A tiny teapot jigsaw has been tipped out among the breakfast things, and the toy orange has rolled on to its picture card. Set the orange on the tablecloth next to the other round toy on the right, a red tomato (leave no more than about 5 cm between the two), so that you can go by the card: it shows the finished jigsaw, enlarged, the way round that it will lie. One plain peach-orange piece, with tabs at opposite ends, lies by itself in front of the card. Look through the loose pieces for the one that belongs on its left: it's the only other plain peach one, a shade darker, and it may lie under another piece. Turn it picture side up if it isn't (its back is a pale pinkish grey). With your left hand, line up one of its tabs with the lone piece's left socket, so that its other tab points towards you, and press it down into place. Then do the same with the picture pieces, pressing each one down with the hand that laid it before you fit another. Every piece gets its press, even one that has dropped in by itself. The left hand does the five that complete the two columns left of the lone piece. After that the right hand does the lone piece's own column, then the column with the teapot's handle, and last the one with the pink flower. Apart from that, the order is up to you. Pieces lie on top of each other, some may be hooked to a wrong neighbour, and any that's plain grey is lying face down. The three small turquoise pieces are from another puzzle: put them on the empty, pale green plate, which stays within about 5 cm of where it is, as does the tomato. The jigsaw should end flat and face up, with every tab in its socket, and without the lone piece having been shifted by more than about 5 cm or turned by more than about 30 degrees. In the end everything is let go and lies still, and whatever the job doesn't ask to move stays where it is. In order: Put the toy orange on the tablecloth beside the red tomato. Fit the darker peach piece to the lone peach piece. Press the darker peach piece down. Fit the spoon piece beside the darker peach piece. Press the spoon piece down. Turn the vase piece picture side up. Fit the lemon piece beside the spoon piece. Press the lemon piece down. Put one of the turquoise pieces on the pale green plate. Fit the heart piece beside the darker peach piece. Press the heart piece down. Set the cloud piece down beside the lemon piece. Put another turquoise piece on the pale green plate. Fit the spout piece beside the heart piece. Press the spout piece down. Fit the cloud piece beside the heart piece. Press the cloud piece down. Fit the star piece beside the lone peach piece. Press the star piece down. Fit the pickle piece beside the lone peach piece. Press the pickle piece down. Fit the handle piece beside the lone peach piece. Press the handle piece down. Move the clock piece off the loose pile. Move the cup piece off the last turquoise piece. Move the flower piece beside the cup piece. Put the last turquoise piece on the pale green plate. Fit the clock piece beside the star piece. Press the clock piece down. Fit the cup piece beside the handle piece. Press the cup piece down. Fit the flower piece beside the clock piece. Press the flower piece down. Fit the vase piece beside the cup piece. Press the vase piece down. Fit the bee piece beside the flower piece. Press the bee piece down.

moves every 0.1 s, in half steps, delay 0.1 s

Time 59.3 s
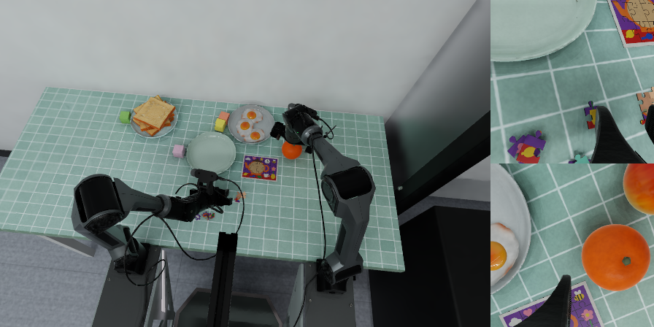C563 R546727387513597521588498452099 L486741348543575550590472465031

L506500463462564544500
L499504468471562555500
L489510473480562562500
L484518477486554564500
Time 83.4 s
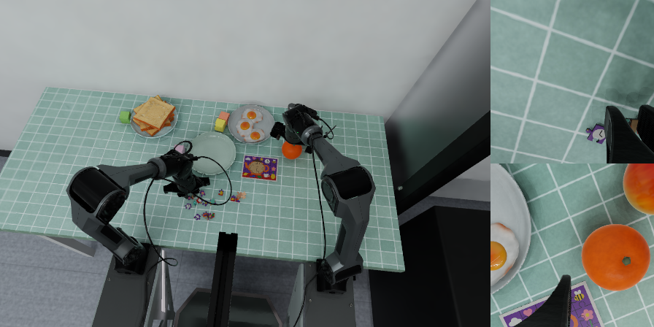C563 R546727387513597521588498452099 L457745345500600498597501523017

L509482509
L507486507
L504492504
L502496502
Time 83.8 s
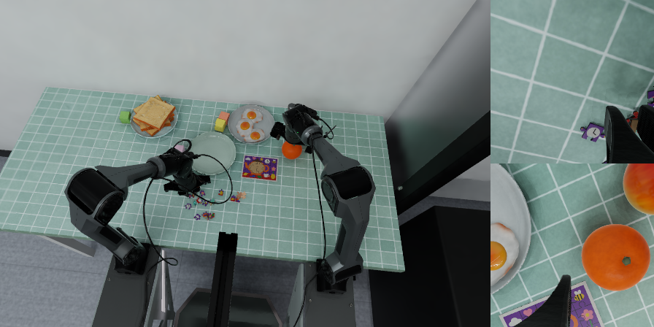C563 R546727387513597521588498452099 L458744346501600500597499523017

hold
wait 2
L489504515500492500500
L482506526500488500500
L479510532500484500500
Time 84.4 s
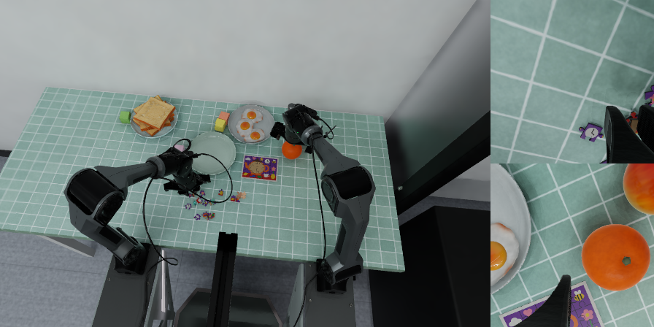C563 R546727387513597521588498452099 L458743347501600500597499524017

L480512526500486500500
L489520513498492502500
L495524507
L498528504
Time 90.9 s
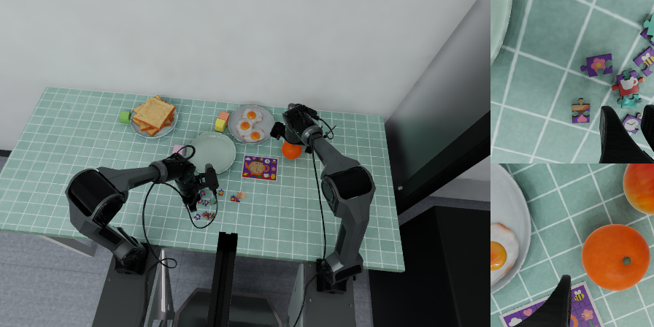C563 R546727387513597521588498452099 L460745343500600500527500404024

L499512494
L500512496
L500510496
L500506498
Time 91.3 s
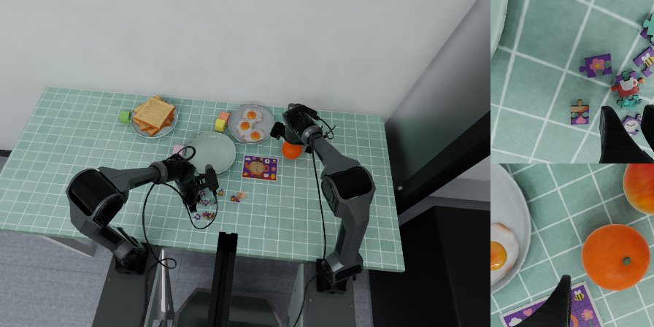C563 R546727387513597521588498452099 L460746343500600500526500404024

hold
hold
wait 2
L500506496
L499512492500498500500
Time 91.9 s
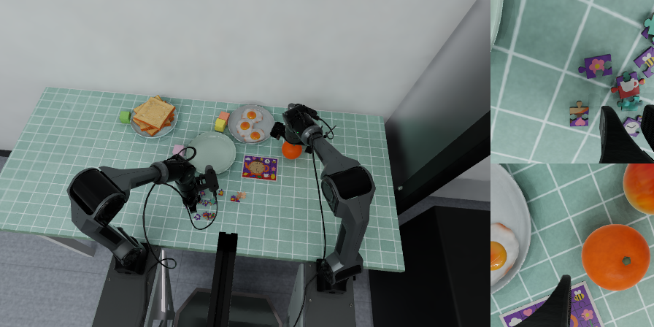C563 R546727387513597521588498452099 L460746342500600500526500403024

L499512492
L499510494
L499510494
L499512492
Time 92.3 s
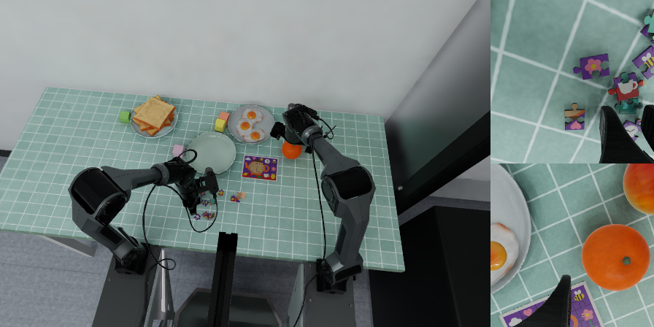C563 R546727387513597521588498452099 L460748341500600500527500404024

L499514492
L500508496
L502504498
hold
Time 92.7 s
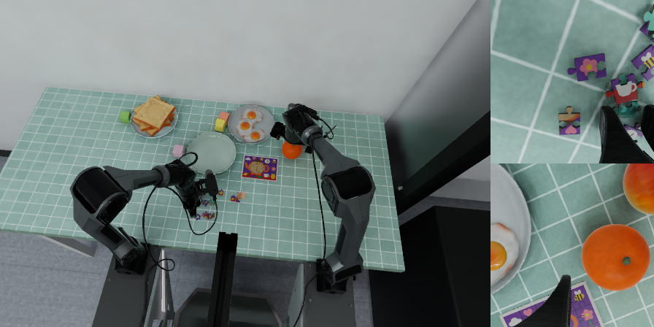C563 R546727387513597521588498452099 L460750340500600500527500404024

hold
L500502500500500500494
L500502500500500500494
hold
hold
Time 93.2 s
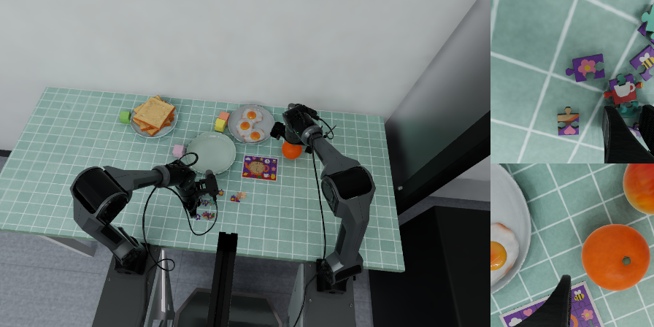C563 R546727387513597521588498452099 L460750340499600499526500404020

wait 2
L500496500
L500492500
L500482500
L500472500
L500460500
L502450502
L502460502
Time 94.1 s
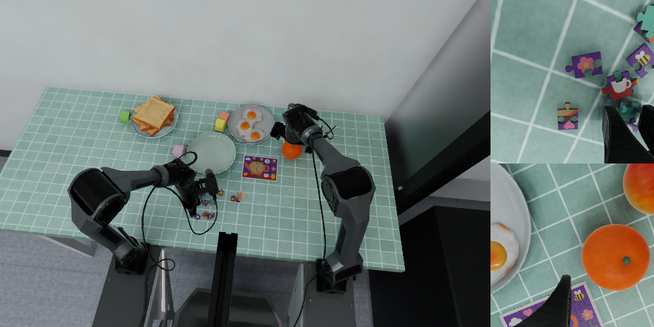C563 R546727387513597521588498452099 L460747340500600499527500404020

L500472502
L500482500
L502484502
L502484502
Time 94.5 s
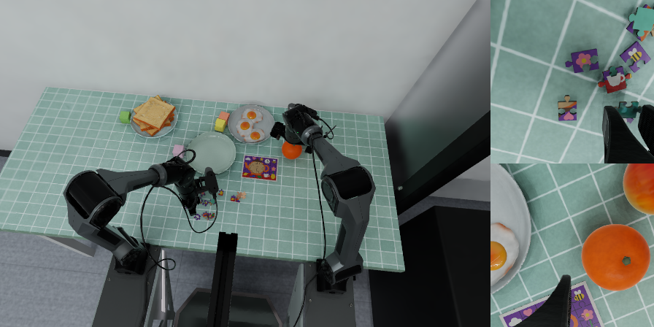C563 R546727387513597521588498452099 L460745340499600499527499404020

L502484502
L500486500
L500492500
hold
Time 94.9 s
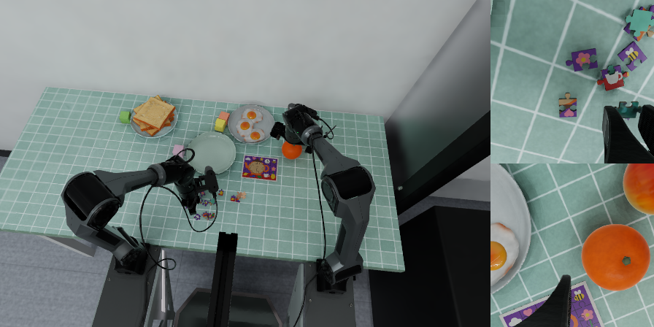C563 R546727387513597521588498452099 L460743340500600500527500404020

hold
hold
L504478522500488498500
L508456541500478498500
L513448571500460498500
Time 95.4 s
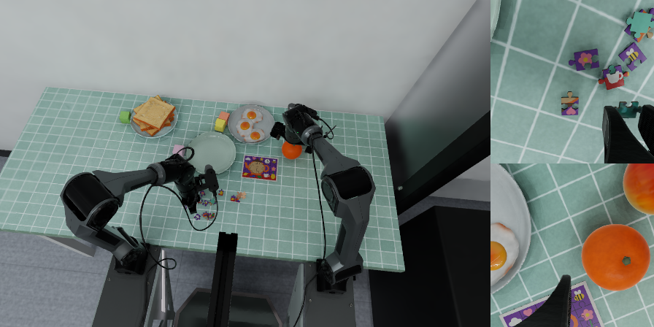C563 R546727387513597521588498452099 L461741342500600500529500404020

L517454591498446500500
L519472607496436500500
L519488615494430501500
L519504613494430501500
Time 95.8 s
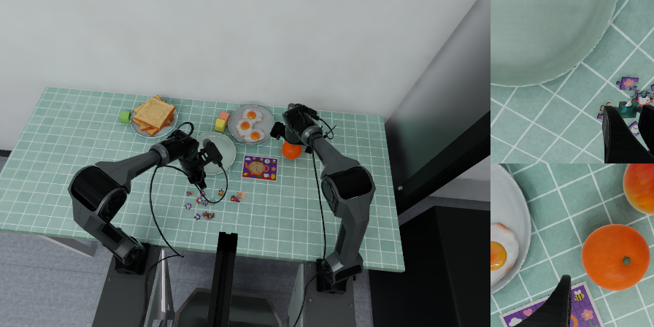C563 R546727387513597521588498452099 L464733356501600502551501414020

L519518609496432500500
L517538587496444500500
L513552569496454498500
L506570538496474500500
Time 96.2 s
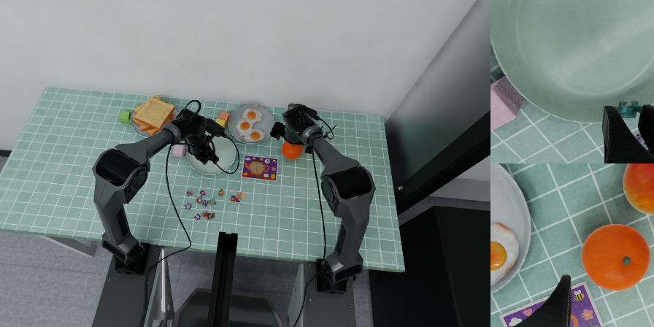C563 R546727387513597521588498452099 L467735375500600502580501441020

L504582518496486500500
L505568508
L502554504
L502532500
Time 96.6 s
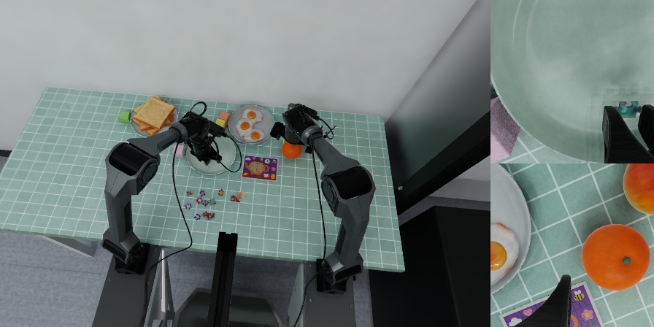C563 R546727387513597521588498452099 L467745378499600500585501447020

L502522500
L502516498
L500516498
L500516498
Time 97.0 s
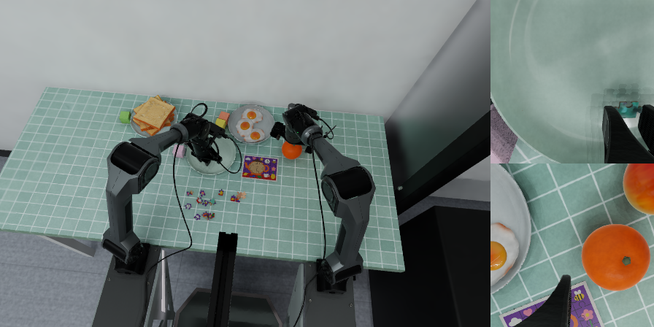C563 R546727387513597521588498452099 L467746379499600500585501447020

L500516498
L500514498
L502508498
hold
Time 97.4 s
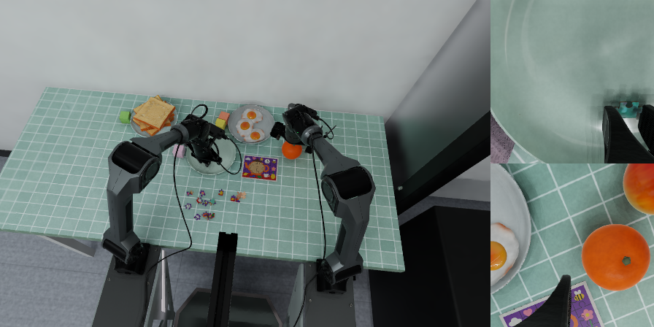C563 R546727387513597521588498452099 L467748378499600499585500448020

hold
hold
hold
L500500500500500500508
L500500500500500500508
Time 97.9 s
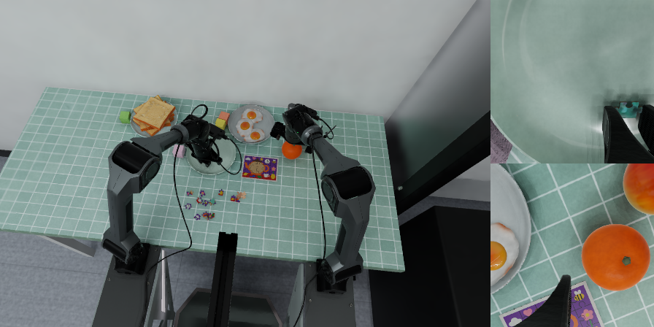C563 R546727387513597521588498452099 L467748378500600499585500448021

L500500500500500500505
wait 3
L500496500
L500492500
L500474500
L500458500
L500442502
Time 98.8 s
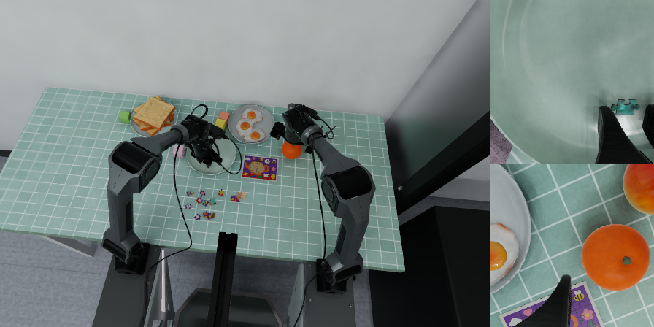C563 R546727387513597521588498452099 L467747378500600499585500448027

L500430502
L500446502
L498464500
L498480500
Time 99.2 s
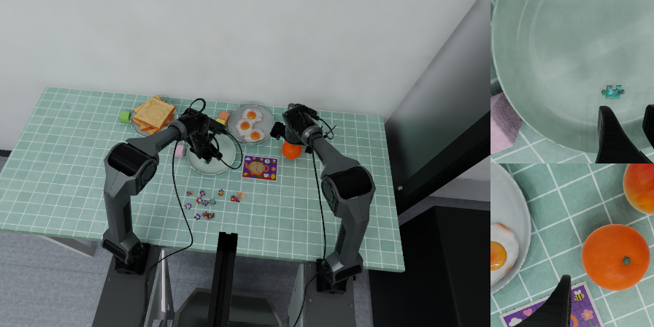C563 R546727387513597521588498452099 L468741379500600499585500448027

L498484500
L500482500
L498484500
L500486500
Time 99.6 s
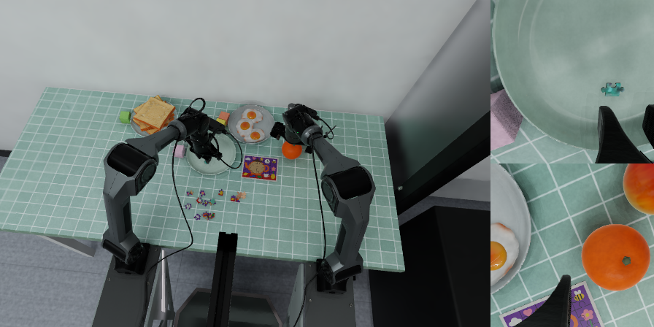C563 R546727387513597521588498452099 L468740378500600499585500448027

L500490502
L500496502
hold
hold
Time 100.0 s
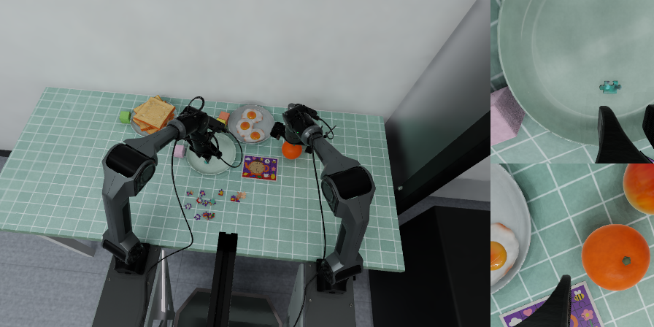C563 R546727387513597521588498452099 L468738379500600499586500448027

hold
L494500479500484500500
L488500459500468500500
L481508428500442500500
L477518408500424498500
L478526398502412498500
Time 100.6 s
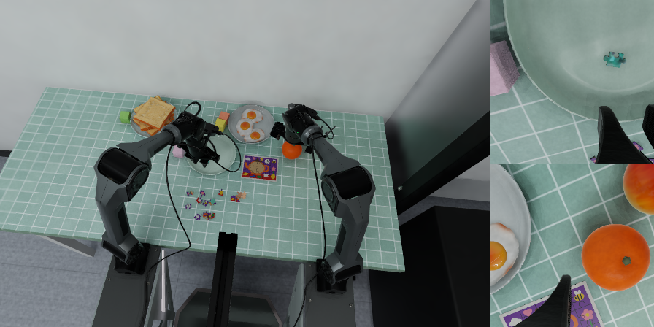C563 R546727387513597521588498452099 L464738370499600498595500468027

L476530396502408498500
L481530411502422498500
L485530427502434498500
L490528459504462498500
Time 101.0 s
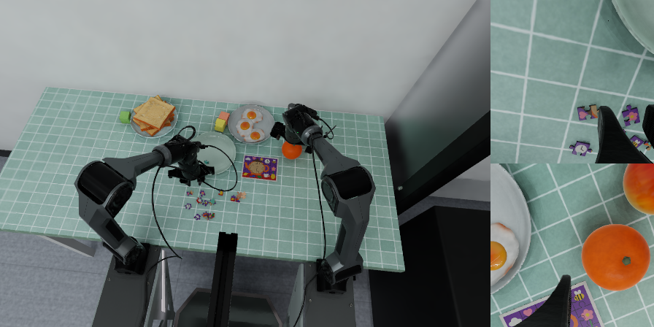C563 R546727387513597521588498452099 L460741354499600498599501511027

L492528481504482498500
L493524493
L494522497
L494516497
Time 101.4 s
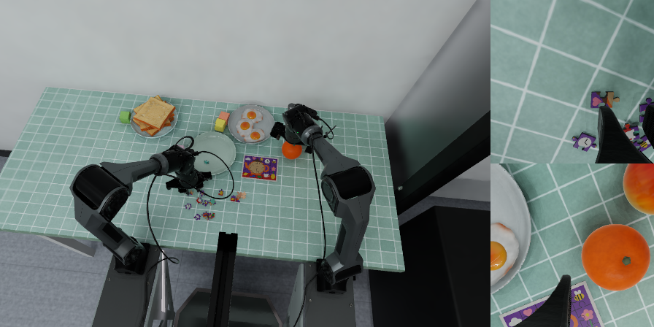C563 R546727387513597521588498452099 L459745349500600500596500528027

L496512498
L498510498
L498508500
L498508500
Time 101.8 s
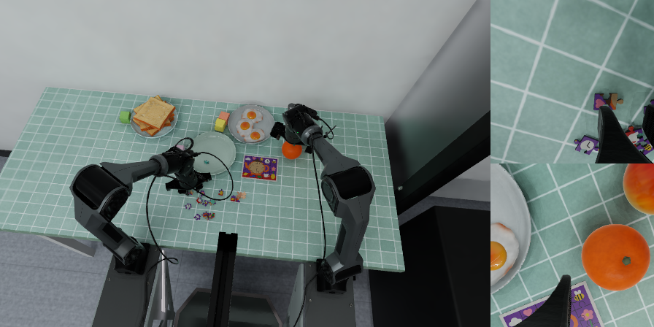C563 R546727387513597521588498452099 L458745349501600500596499528027

L498508498
L498506498
L498504498
L500504500
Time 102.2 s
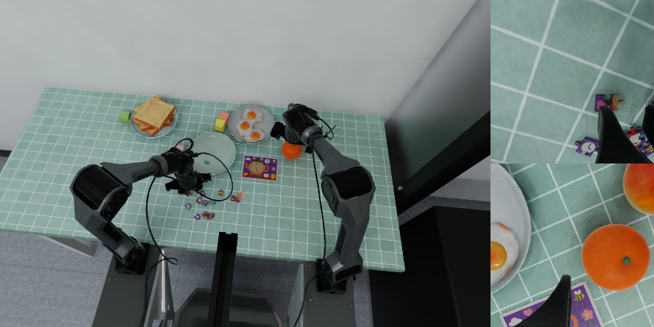C563 R546727387513597521588498452099 L458746349501600500596499527027

hold
L496508498
L492514497
L492514497
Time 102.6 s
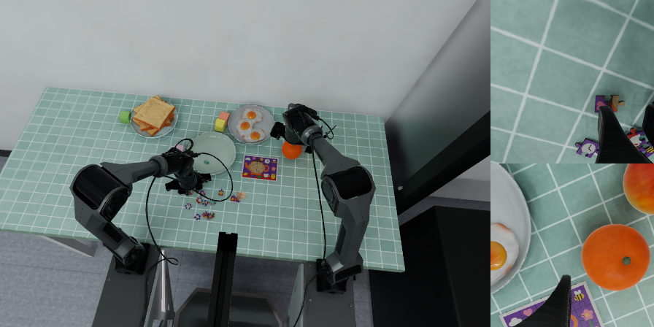C563 R546727387513597521588498452099 L458746349501600501596499527027

L494514499
L494512499
L492514497
L492514497
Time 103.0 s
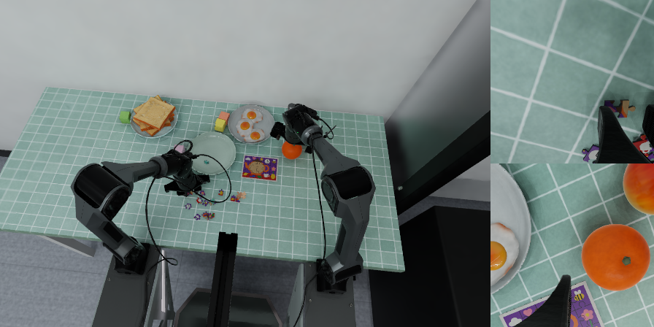C563 R546727387513597521588498452099 L457748348501600501596499527027

L496512498
L498506498
hold
hold
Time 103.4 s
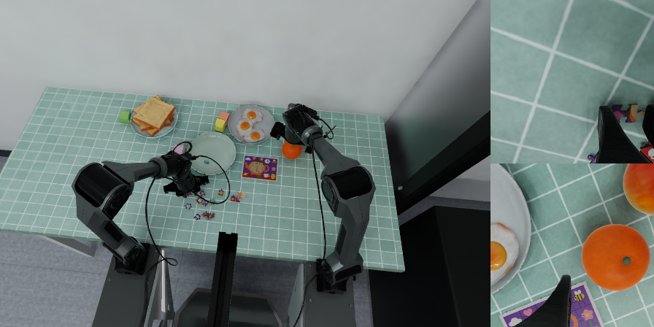C563 R546727387513597521588498452099 L456750348501600501596499527027

hold
L500502500498498500494
L500502500498498500494
hold
hold
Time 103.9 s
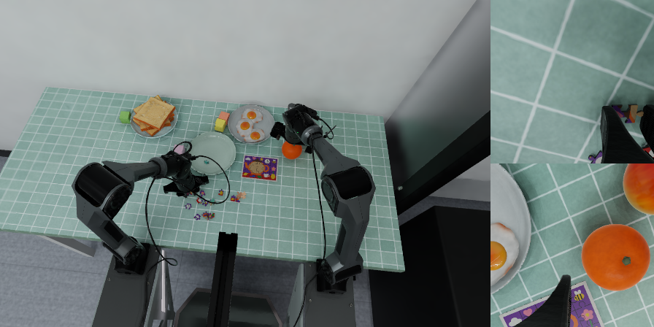C563 R546727387513597521588498452099 L456750348501600501596499527023

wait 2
L500496500
L500492500
L500482500
L502472500
L502460500
L502452502
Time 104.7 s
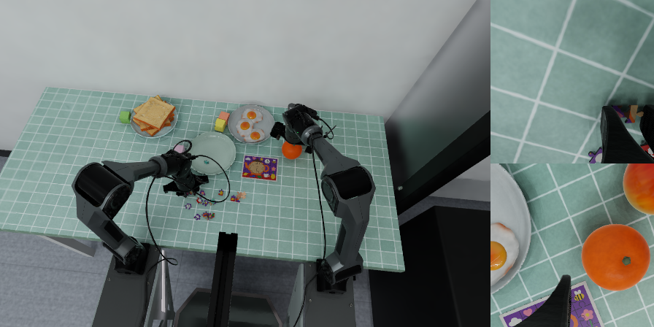C563 R546727387513597521588498452099 L456749348500600499596500527023

L502462502
L502474502
L502484502
L502486504
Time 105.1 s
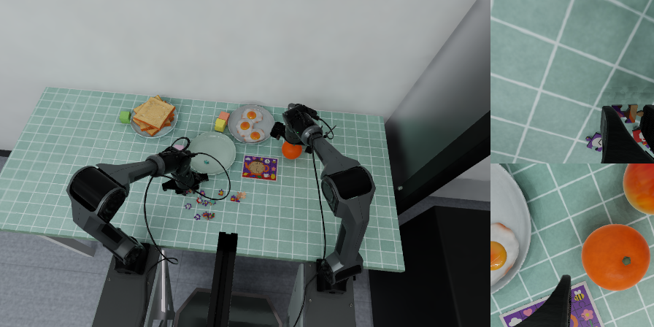C563 R546727387513597521588498452099 L456745348500600499596500527023

L502486504
L502486504
L502488502
L500492502
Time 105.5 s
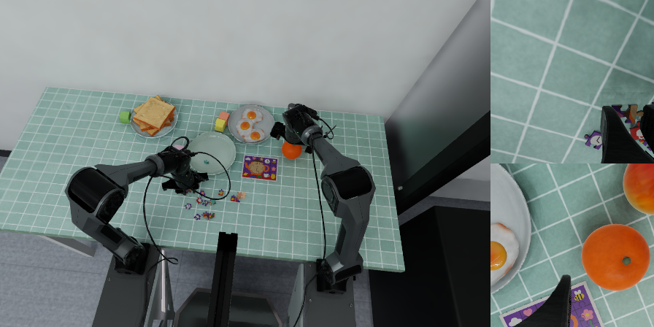C563 R546727387513597521588498452099 L456744348501600500596500527023

hold
hold
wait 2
L510498501500514500500
L520494502500526500500
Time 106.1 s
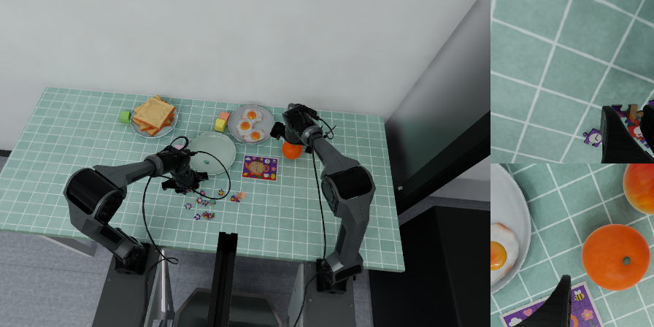C563 R546727387513597521588498452099 L456743348501600500596499527023

L533492505500546502500
L543494506500560502500
L555498507498576504500
L561502506498588504500
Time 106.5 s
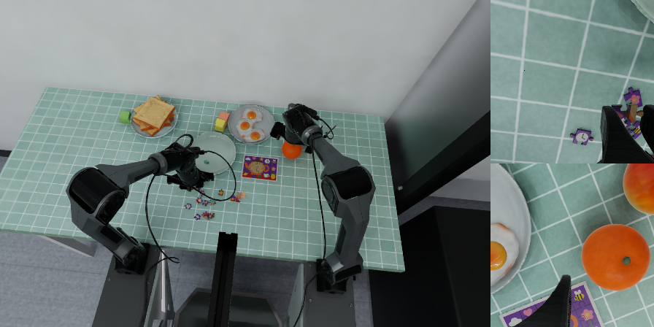C563 R546727387513597521588498452099 L461741350502600501600498509023

L567504507499598506500
L571506509499604506500
L573506509499610506500
L575508509498612504500
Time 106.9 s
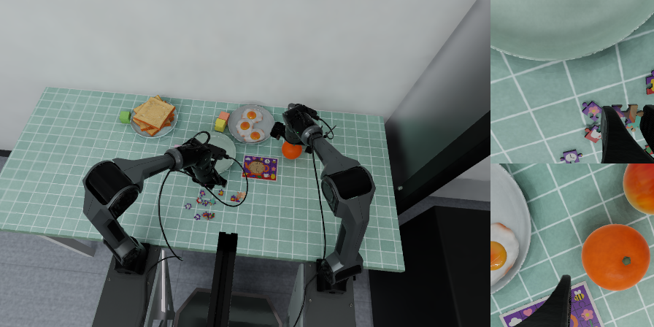C563 R546727387513597521588498452099 L474740353502600501589499454023

L573508509500612504500
L573510509500610504500
L571512507500606504500
L569514507501602506500
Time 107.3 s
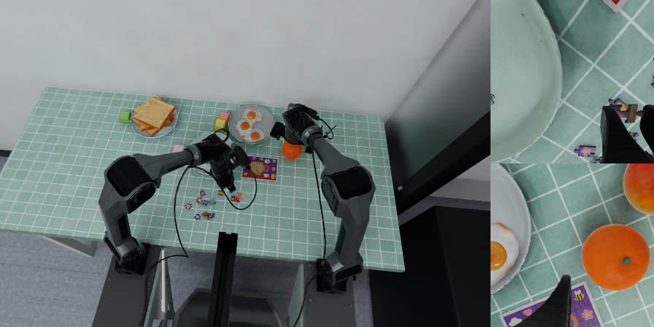C563 R546727387513597521588498452099 L487739356502600500547500412023

L559516506501592506500
L551518507500582504500
L539520504500566504500
L532520503498554504500
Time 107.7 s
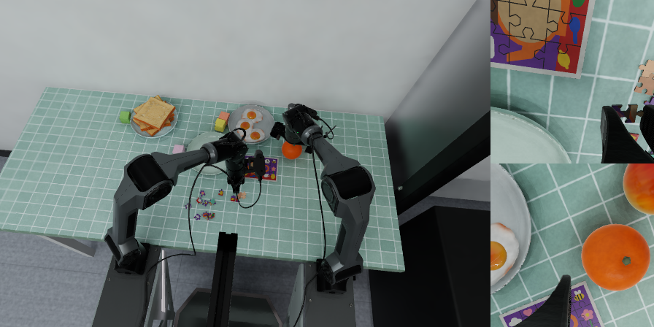C563 R546727387513597521588498452099 L497740357502600501504501400023

L516524494498534504500
L505528489498518504500
L497530486498508504500
L495532486
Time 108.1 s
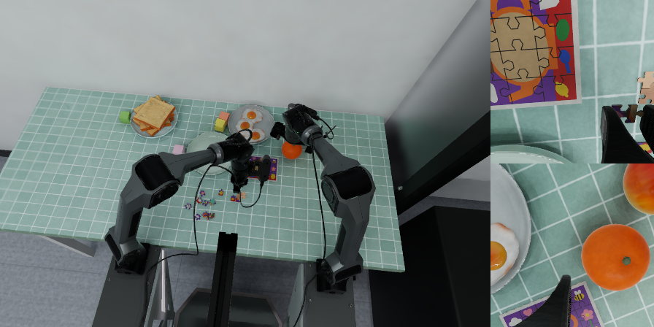C563 R546727387513597521588498452099 L501742357501600500482500402023

L495528490
L497522494
L500518496
L500518498
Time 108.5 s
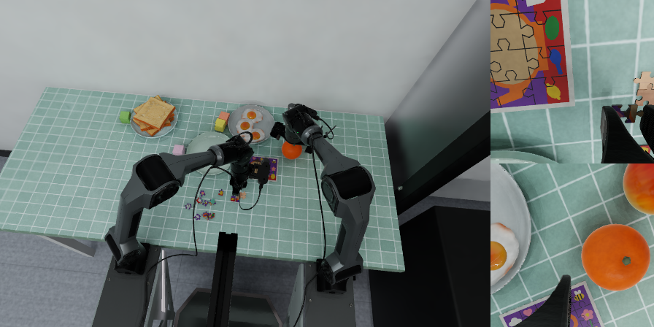C563 R546727387513597521588498452099 L500743356500600500481500402023

L500516498
L500516498
L498514496
L498510498
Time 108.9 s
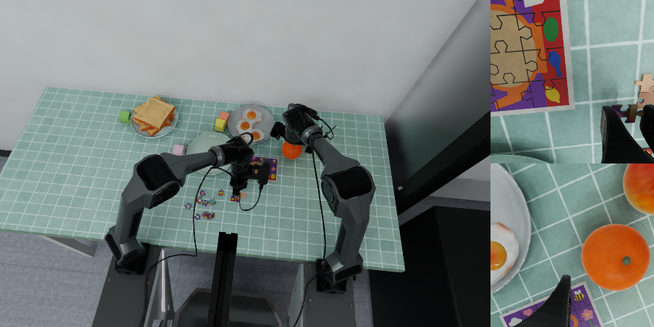C563 R546727386513597521588498452099 L500745356500600500481499402023

L500504500
hold
hold
hold
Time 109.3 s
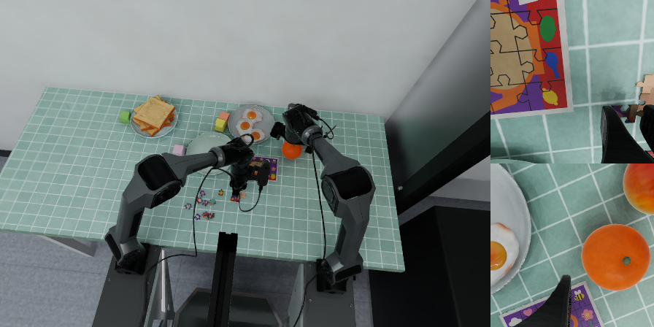C563 R546727386513597521588498452099 L500746356499600499481499402023

hold
L500504496
L499510494
L497510494
L497512492
L495514492
L495514492
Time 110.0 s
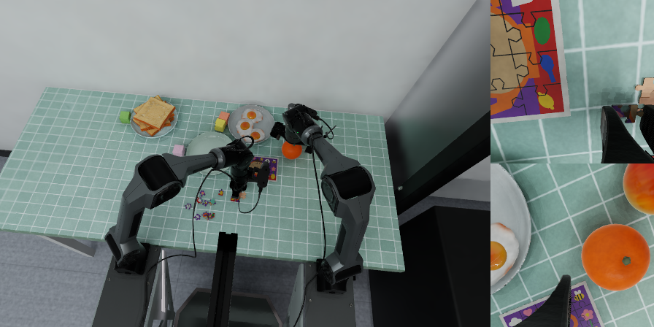C563 R546727386513597521588498452099 L500747355499600500480499402023

L495514492
L497508494
L498506496
hold
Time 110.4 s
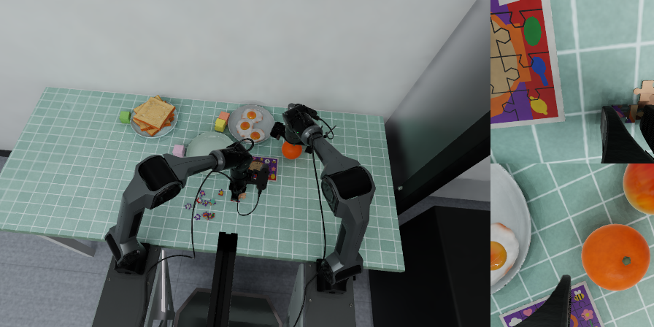C563 R546727386513597521588498452099 L500749354499600500479500402023

hold
hold
hold
hold
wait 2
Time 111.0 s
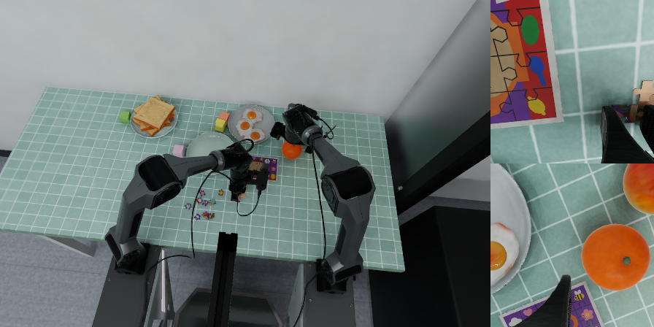C563 R546727386513597521588498452099 L500749354499600500480499402023

hold
L500498500500500500506
L500498500500500500506
hold
hold
